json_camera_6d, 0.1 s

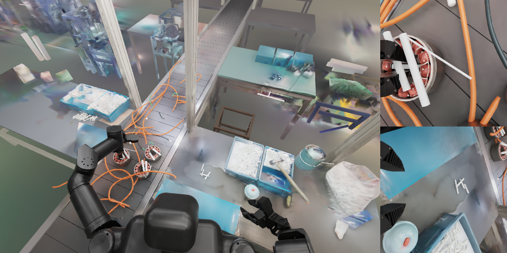R 291 416 939, -42 -1 91, 81 -46 37, 51. L -483 201 1241, -19 66 73, 32 74 -59, 14. Camera 1149, 0 -62 -78
{"right": {"position": [0.291, 0.416, 0.939], "rotation": [-0.418, -0.886, -0.199, 0.807, -0.463, 0.366], "gripper": 0.051}, "left": {"position": [-0.483, 0.201, 1.241], "rotation": [0.927, -0.121, 0.356, 0.322, 0.743, -0.587], "gripper": 0.014}}

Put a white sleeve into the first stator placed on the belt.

{"right": {"position": [0.291, 0.416, 0.938], "rotation": [-0.418, -0.887, -0.198, 0.808, -0.463, 0.366], "gripper": 0.052}, "left": {"position": [-0.479, 0.187, 1.223], "rotation": [0.928, -0.122, 0.352, 0.320, 0.743, -0.588], "gripper": 0.015}}
